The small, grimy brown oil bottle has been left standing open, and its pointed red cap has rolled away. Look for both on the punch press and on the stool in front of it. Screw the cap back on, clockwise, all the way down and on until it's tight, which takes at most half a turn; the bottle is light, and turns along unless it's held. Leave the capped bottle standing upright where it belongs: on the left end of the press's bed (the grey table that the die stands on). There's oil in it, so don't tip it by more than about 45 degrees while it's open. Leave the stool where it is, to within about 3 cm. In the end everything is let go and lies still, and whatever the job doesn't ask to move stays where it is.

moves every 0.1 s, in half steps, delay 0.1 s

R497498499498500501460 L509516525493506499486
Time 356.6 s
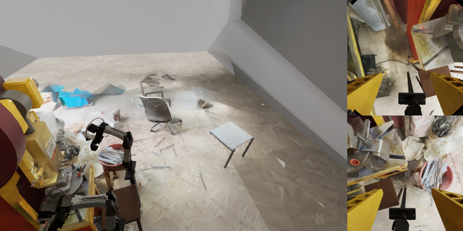C535 R321778524455589497497502600094 L325779362457590498495500600094

R495498498496498500460 L517532547488510497486
R492498497494498501475 L525538565483514497493
R493496494495496502493 L520514539485506500500
R489494490495494504500 L515518533483502506500
R485494485494490505500 L509532535479500507500
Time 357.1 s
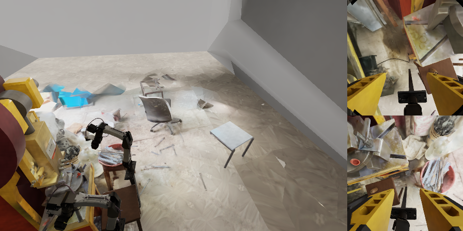C535 R321779523456590495497504600048 L327787372460592497505506600081

R480496480494486505500 L514546551476504506500
R482494484495488504500 L510526528483498506500
R478496479494484507500 L504526524483494510500
R474496472494480507500 L499530531482494514500
R473500464493474508500 L501544546481498515500
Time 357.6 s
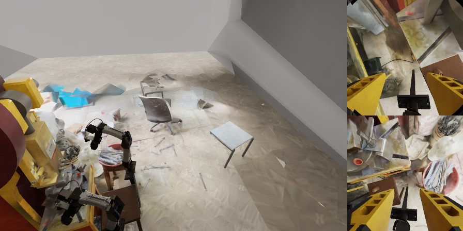C535 R319780521457590490493507599048 L329796383459590489511517598081

R479500468494478507500 L500526524484494514500
R478502466494476507500 L500524524486492517500
R479506459494474505500 L497528532487492521500
R477514453494470505500 L501540546486494524500
R481512463495476502500 L501524526489492518500
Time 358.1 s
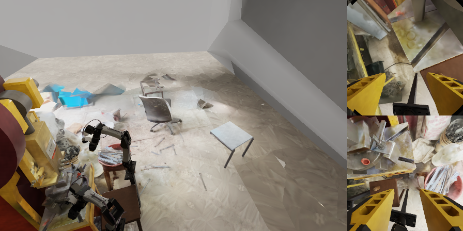C535 R315780517455588482480510598048 L329806394451586482513527595081

R485516461495474502500 L501526526491492519500
R483516457495470504500 L499532536492492526500
R482518449494466505500 L505546550492496526500
R486516460495474502500 L504530529491494519500
R488516459495472502500 L507526525495492522500
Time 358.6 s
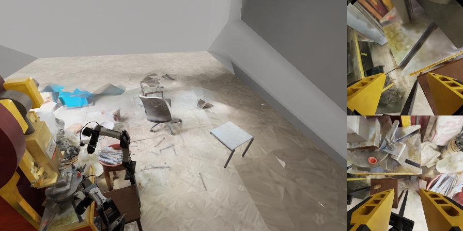C535 R311783511457586474466511594048 L331815404442579480512533594081

R488516455495470504500 L507528536500494529500
R485520447494466507500 L515542548499496531500
R489516457495472504500 L510528526497494523500
R492516458495472504500 L513524525501494526500
R492516453496468506500 L517524534506496532500
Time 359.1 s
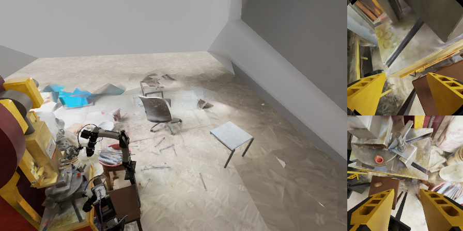C535 R309786504459585467453512587048 L334824413432571480509535593081

R491520445494464507500 L527540545506500532500
R494518457495472504500 L518526525503498525500
R496518456496470506500 L521524521508498527500
R494516452495468509500 L526526528512500532500
R495518445495464509500 L538540536513504534500
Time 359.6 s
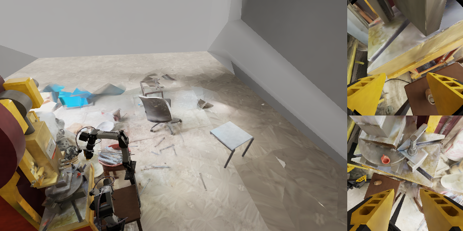C535 R307788498462583460439510579048 L340833422422561486508531595081

R498516457496470506500 L523524518507500525500
R498516457496470506500 L524522515512500527500
R497514455496468511500 L531526521519504529500
R498516446496462511500 L544542524520508530500
R502518446497460512500 L547546516519510529500
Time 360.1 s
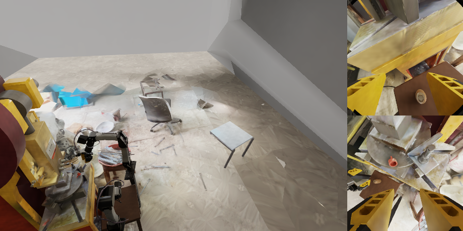C535 R306791491465581453426507567048 L348843429413550497510524596081

R500518447498460514500 L545544513524510529500
R503516448498460514500 L546544510526510528500
R502514451498462514500 L543548503527510525500
R502512455498464516500 L540550497527512521500
R503510459498466514500 L534546493526510519500
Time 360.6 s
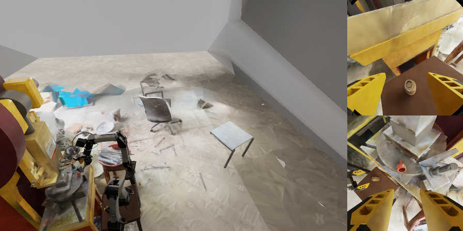C535 R305793483468578446413499550048 L359857432408538512519514597081

R504508465497472512500 L524530494520508515500
R504508470498476510500 L517524494519506513500
R504508474497480508500 L512518497518506510500
R504506479498482505500 L511520495513506509500
R504506480497486503500 L509514496509504509500
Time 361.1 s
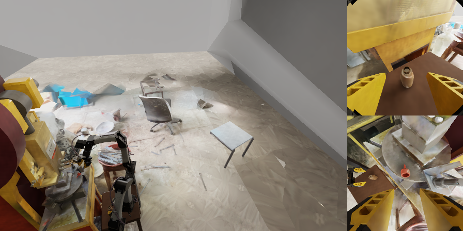C535 R305794479469576443408492539048 L364866430408532522524505597081

R504506480497486503500 L507512497506504508500
R504504480497488503500 L507506506510504507500
R503504483496490502500 L505506506510504507500
R503506483496492500500 L507506506508504507500
R502506486496492500500 L505506502505504506500
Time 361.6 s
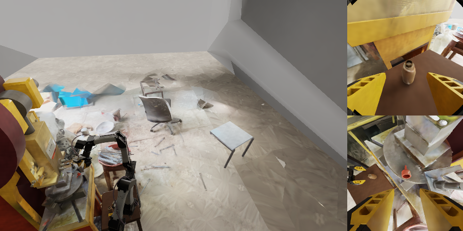C535 R305794478470576442407490535048 L365870428408531524526503597081

R502506486496492500500 L505506506509504505500
R503504488497494499500 L503502507507504506500
R503502492 L503496507503502507500
R502500495 L501492508503502507500
L501492508503502507500
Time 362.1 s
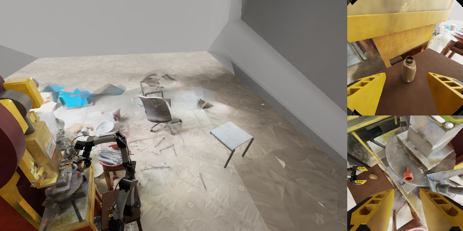C535 R305794477472575440406491533048 L366872427408530525527501596081

L502492510502502505500
L502492510502502505500
L501494508502502505500
L502496504
hold
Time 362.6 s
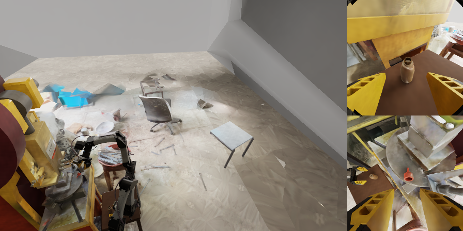C535 R305794476472575440406491532048 L366871428408528526527500596081

hold
hold
hold
hold
R490516487500498500500 L486520504500494500500
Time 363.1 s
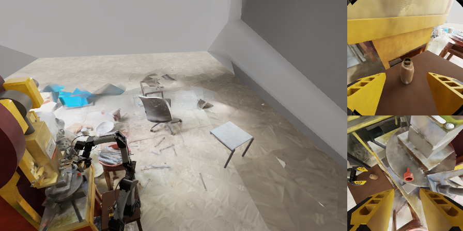C535 R305794476472575440406491532048 L366871428407527527528500596081

R483528477 L475536507500490500500
R484536474501496497500 L470540507497488499500
R488536479 L468532501490492502500
R488528483 L475526503490496502500
R488522488 L477522497484498503500
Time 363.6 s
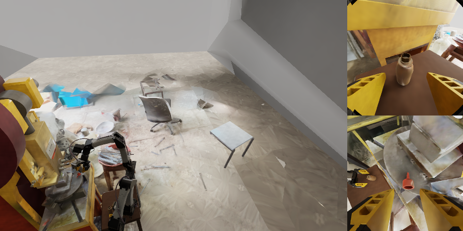C535 R302799471473574438405489529048 L363878431407527524522493597081

R490520492 L479518498484498503500
R492514497 L487512499487500501500
R495514498 L487512499487500501500
R492514497 L487512499489500500500
R491516495 L483516497489498500500
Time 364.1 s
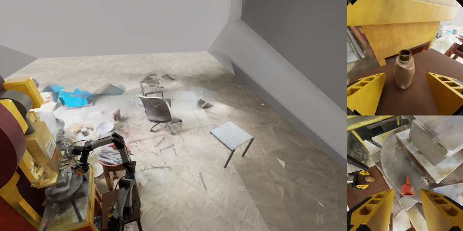C535 R301802469473574438405489528048 L360881432406527522522496597081

R492518497 L486516498491500500500
R492516497 L487514499491500500500
R496510500501504497495 L490510498491500500487
R496508502501504497495 L492508497491500500486
R497506503 L496506500495500498493
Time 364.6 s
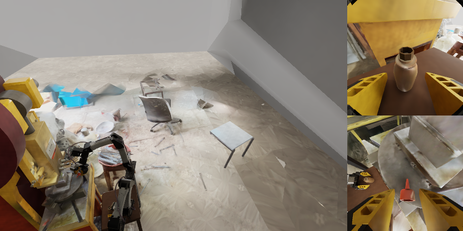C535 R300804467474574438405490528045 L359883432406526522522498598072

R497504503 L496504500
R497504503 L496504500
R497504503 L496504500
R497504503502502499495 L497504499497500497487
R497502503502502499495 L498502501499500498487
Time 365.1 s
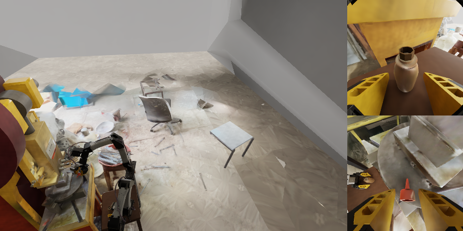C535 R300804467474574438405490529042 L358883431406526521522500598065

L501502502499500498494
hold
hold
hold
R499500503500500500481 L501498502502500499478
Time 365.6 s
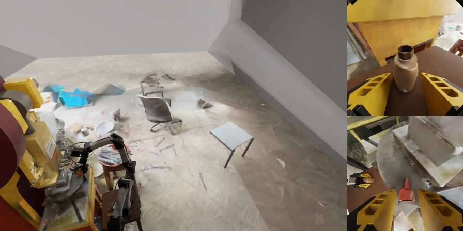C535 R299805468474575439405491530039 L358884432406527521522501598056

R498500501500500500481 L501498502502500499478
R498498501500500500491 L501498502502500499490
L501498502502500499495
L501498502502500499495
L501498502502500499495
R500498500501500502506 L499498503502500499505
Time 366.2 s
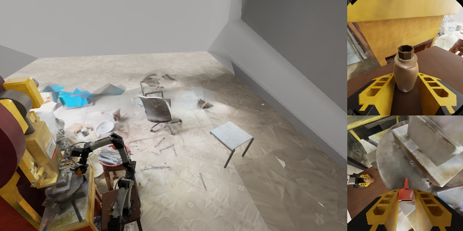C535 R299805468474575439405491530024 L358884432406527521522500598039

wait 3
R503486507 L500486500500500500507
R508476514 L502474499
R521462517496498502500 L499454518499502494500
R529448516492494506500 L499440536499504487500
R525448513491496509500 L498452534497504488500
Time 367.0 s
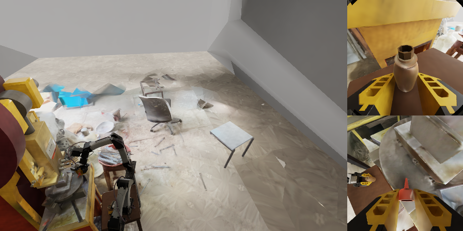C535 R302805469477577440405494530024 L358879434407530522522499598039

R530446504483492512500 L495456542492512486500
R541454495481488511500 L491460543486518482500
R554464493477486508500 L488450551484522479500
R561480490478484505500 L488444560487532480500
R560490488476482506500 L488444556485538481500
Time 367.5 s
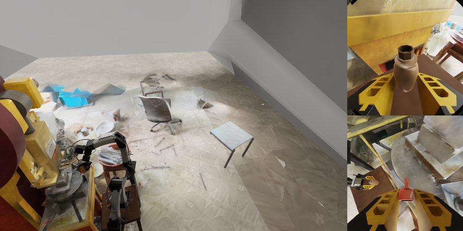C535 R309800470478571433404495526024 L355865444414542528528494596039

R552492488478484505500 L493458543482538484500
R553502487480482505500 L493456538483544486500
R555512486483480506500 L491452535485552487500
R559528485485476507500 L490448526487558491500
R556536484485474507500 L495448524488562492500
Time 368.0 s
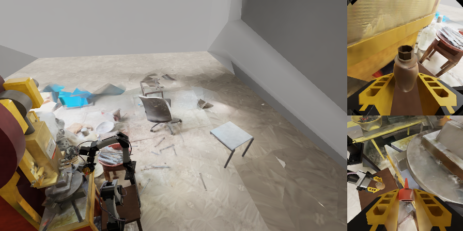C535 R317804468484566427402497519024 L351854450425551542545493589039

R555548482490474507500 L507462515486566498500
R554554483493472508500 L511466510488568499500
R544532485494478507500 L518484510491554500500
R541536484494476507500 L521486508494552501500
R540548482497476508500 L523488503496552502500
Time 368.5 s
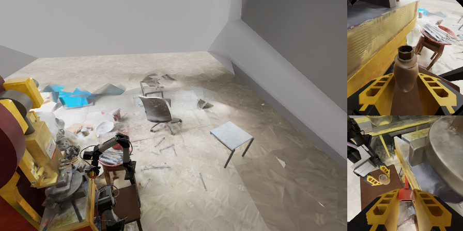C535 R325816467493565424400498507024 L347845450442554561569494572039

R541550484498476505500 L519486498497546503500
R544560485501476502500 L523486496500546504500
R543568487503474503500 L525488493502548504500
R545572488504474500500 L525488491502548504500
R547576492507474501500 L529486491504548505500
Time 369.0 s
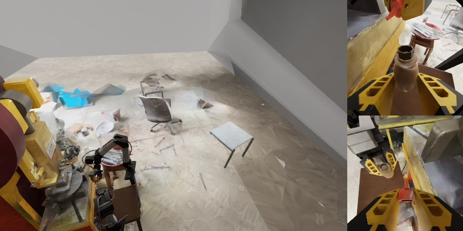C535 R331827464502567425400496494024 L347842447455554572583495556039

R548578494508474503500 L532482492507548506500
R550580495510472502500 L532482488507548506500
R554582498510470502500 L532478488510548508500
R555580500510470502500 L534474487514548511500
R556580503510470502500 L535474486516548510500
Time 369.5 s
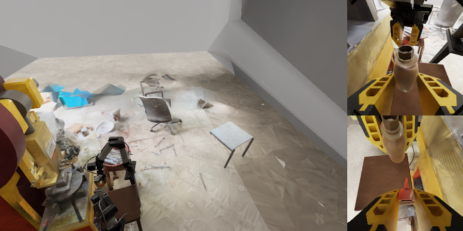C535 R339843463514572432402498478024 L347838442470549582593495537039

R559578504510468502500 L536472484516546512500
R562576505510466502500 L536466482520546515500
R562572505508466503500 L536464482521544517500
R562570507506466504500 L535460480522542521500
R566570510505466502500 L534456478526540523500
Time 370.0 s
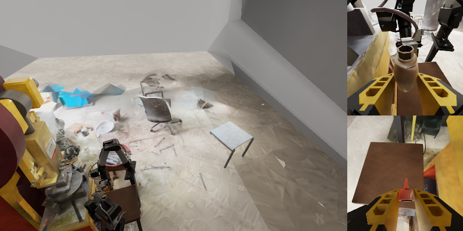C535 R349859464526576441408500460024 L348832437482539590598500519039

R561562510504468500500 L532458479525538522500
R564560511504466500500 L531458477526536523500
R568560509503466501500 L530452473528534527500
R563552509500470500500 L528454479525530526500
R565550508499470498500 L527466488517526519500
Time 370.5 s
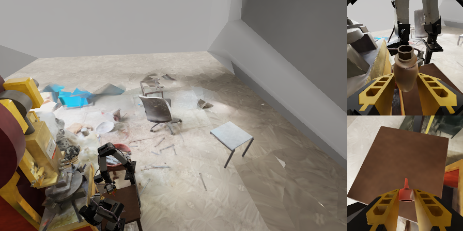C535 R359872464537579451418502442024 L349825431490524597599512507039

R562548505495470498500 L527478497512522512500
R556544503494474496500 L518484501509516509500
R548538505494480496500 L512486501508512507500
R531528501494488496500 L508488503506510504500
R525522502494492496500 L505490502504508505500
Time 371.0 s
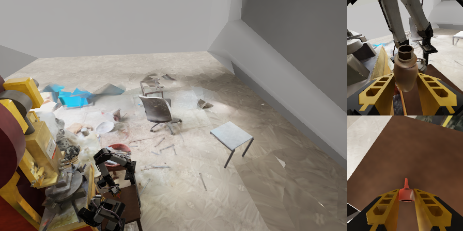C535 R367883465544579456428502431024 L352822430496519598599517501039

R518516501494494496500 L505492502503508503500
R514512498495496498500 L503492503503506503500
R511508495495496498500 L501492502
R510506493495496498500 L496494502
R508502494495498498500 L496496502
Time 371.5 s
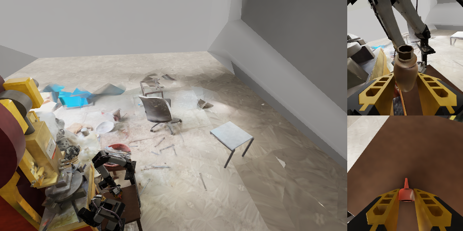C535 R369887466546578458429503429024 L353821430499517599598519498039

R506498493493498499500 L496498502
R506496493493498499518
R506494493495498498518
R506494493495498498510
R505494491493498499500
